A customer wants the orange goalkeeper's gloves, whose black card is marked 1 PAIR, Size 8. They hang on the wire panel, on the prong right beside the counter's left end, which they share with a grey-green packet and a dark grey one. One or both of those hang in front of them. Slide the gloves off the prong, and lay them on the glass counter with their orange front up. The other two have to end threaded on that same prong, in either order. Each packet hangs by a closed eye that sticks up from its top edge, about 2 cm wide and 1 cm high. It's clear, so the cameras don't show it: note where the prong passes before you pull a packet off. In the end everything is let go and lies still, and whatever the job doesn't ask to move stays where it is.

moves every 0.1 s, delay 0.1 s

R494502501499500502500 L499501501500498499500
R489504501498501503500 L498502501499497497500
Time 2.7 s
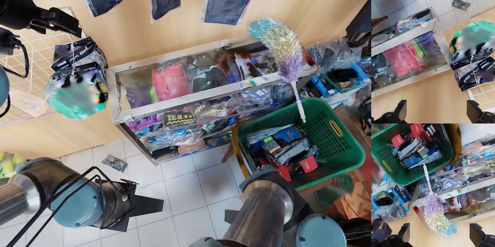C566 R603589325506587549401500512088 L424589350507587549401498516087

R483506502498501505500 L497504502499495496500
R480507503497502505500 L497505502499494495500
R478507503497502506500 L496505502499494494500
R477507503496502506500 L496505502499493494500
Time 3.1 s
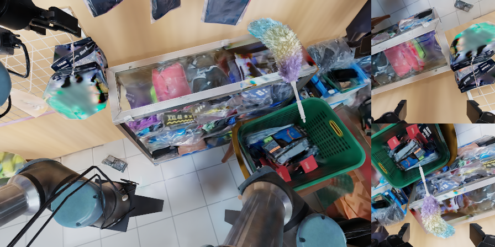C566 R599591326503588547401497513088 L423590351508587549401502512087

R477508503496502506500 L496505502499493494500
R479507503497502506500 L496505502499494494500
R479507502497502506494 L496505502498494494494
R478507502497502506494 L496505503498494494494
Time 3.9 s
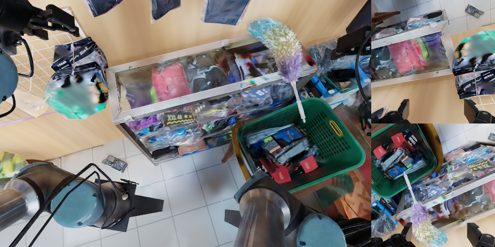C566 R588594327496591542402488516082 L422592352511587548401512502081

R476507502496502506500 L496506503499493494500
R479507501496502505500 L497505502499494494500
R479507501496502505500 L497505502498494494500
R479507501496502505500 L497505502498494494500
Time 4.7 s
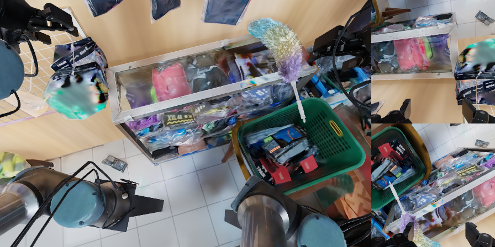C566 R577598328489592537404481520078 L420595353515587547403521492077

R476507502496503504500 L497506503499494493500
R479507502497502504500 L497505503499495494500
R479507502497502504500 L497506503498495494500
R479507503497503504500 L497506503498495494500
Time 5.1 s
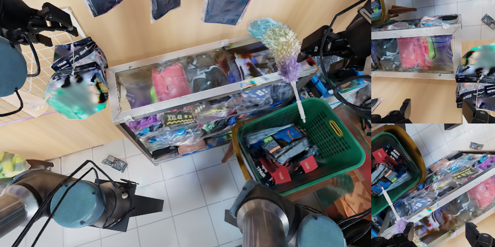C566 R571599328487593534405478523078 L419596353518587547404527487077

R478508503497503504500 L497506503498494493500
R477508503497503504500 L498506503499494493500
R477508503497503504500 L498506503499494493500
R476508503497503504500 L498506503499494493500
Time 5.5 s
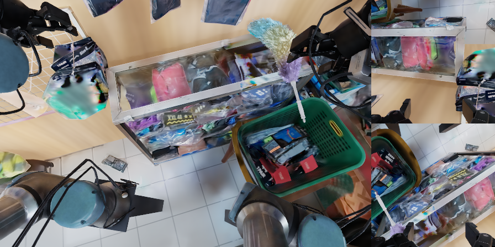C566 R566601329484593532407475526078 L419598354520586546407532482077

R476508503496503505500 L497506503499494493500
R478507503497503504500 L498506503498495494500
R478507503497503504494 L497506503498495494494
R478507503497503504494 L498506503498495493494
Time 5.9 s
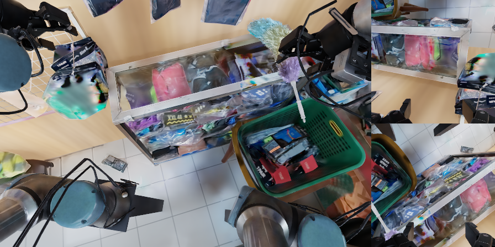C566 R560603330482594530408473529078 L418599355523586546410536478077

R477507503497503504494 L497506503499495493494
R477508504497503505490 L497506503499495493490
R476508504497503505500 L497506504499495493500
R476508504497503505500 L497506504499495493500
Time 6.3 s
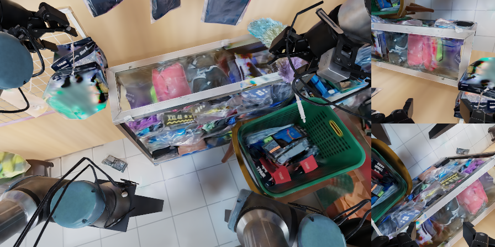C566 R555604330479594529410470532072 L417600355526585546413541474071

R476508504497503504500 L498506504498495493500
R478507503497502504500 L498505503499495493500
R478507503497502504500 L498505503498495493500
R478507503497502504500 L497505503499495493500
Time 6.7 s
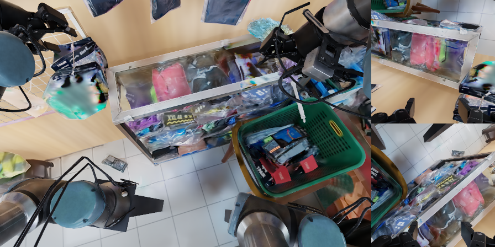C566 R550606331477593527412468534068 L417601356528584546416545470067

R477507503497503504500 L497505503499495493500
R477507503497503505500 L497505503499494493500
R476507503497503505500 L497505503498494493500
R476508503497503505500 L497506502498494493500
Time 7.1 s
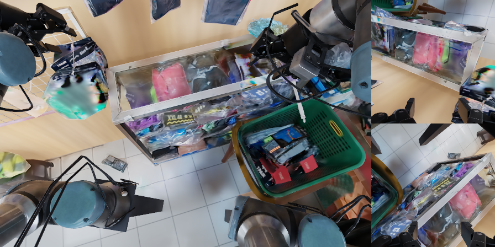C566 R544608332474593525414466537068 L416603357532583547421550465067

R476508503497503505500 L497506502498494493500
R478507503497502504500 L497505502499495494500
R478507503497502504500 L497505502499495494500
R478507502497502504500 L497505503499495494500
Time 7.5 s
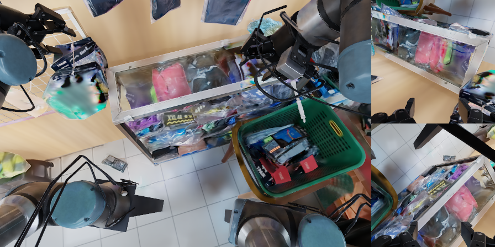C566 R539609333471593524416463540068 L416604357534582547425553462067

R477507502497502505500 L497505503499495493500
R476507502497502505500 L497505503498494493500
R476507502496502505500 L497505502498494493500
R475508502496502505500 L496505502498494493500
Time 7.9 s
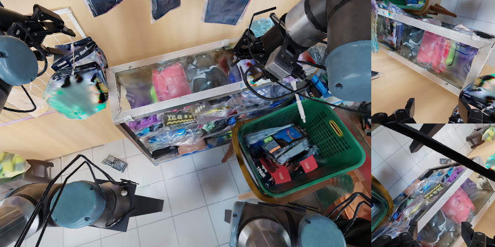C566 R533611333467592522418461542068 L415605358536580548430557457067

R475508502496502505500 L496505502498494493500
R478507502497502504500 L497505502499495494500
R478507502497502504495 L497505502499495494495
R478507502496502504495 L497505502499494494495
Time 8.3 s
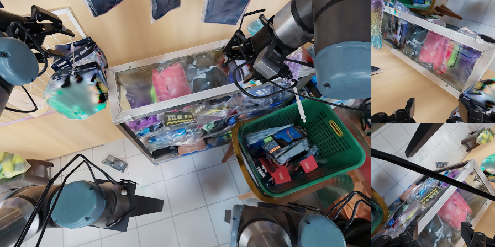C566 R528613334464591519420459545068 L414606358538579548435560453067

R477507501496502505495 L496505502498494494495
R476507501496502505490 L496505502498494494490
R476507501496502505500 L496505502498494494500
R475507501496502505500 L496505502498493494500
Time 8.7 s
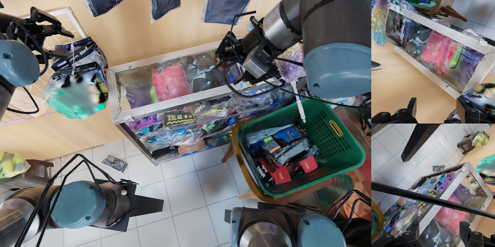C566 R522614334461590517423458547063 L413607359540578549440562449062

R475508501495502505500 L496505502498493494500
R477507501496502505504 L496505502498494494504
R478507501496502505500 L496505502498494495500
R478507501496502505500 L496505502498494495500
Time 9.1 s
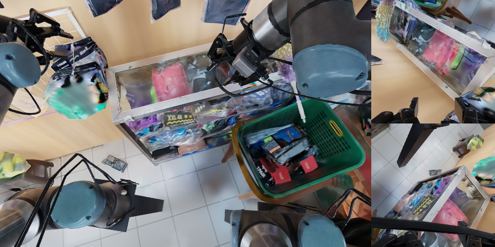C566 R517616334458590515425457550058 L412608359540577550446564446057

R477507501495502505500 L496505502498494495500
R476507502495502505500 L496505502498493495500
R476507502495502505500 L496505502498493494500
R475507502495502505500 L496505502498493494500
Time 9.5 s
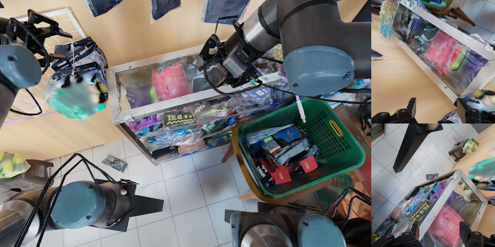C566 R511618334454588512428455553063 L411610360541576551452565441063

R475506502495502505500 L496505502498493494500
R478506502496501505500 L496504502498494495500
R478506502496501505494 L496504502498493495493
R478506502496502505494 L496504502498493495493
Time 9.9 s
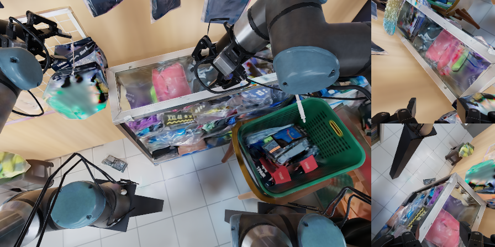C566 R506619335451587509431455556063 L410611360542575552458566438063

R477506503496502505494 L496505502498493495493
R476507503495502505490 L496505503498493495490
R476507503495502505500 L496505503498493495500
R476508503495502505500 L496505503498493495500
